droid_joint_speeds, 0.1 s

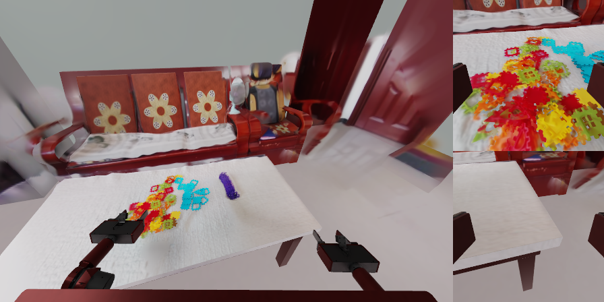R joints 70 -73 -80 -115 22 29 -2, 416 -425 127, 92 -1 -39, -1 -100 0, 92. L joints -63 -90 106 -132 24 38 -18, 495 421 148, 93 -1 -36, -1 -100 1, 92. Torso joints 438. Base. Camera 88 0 793, 81 0 -58, 0 -100 0

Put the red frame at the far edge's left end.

[0.00, 0.00, 0.00, 0.00, 0.00, 0.00, 0.00, 0.00, 0.00, 0.00, 0.00, 0.00, 0.00, 0.00, 0.00, 0.00, 0.000, 0.046, -0.017, -0.04]
